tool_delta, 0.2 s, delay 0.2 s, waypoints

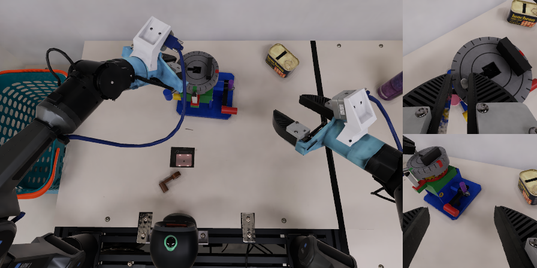R 197 497 209, -56 46 69, 83 21 52, 75. L -67 507 332, 43 70 58, 81 -2 -58, 17. Camera 685, -1 96 29, 100 1 0

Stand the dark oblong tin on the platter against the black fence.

R501550540502491497507 L477493457500501500532
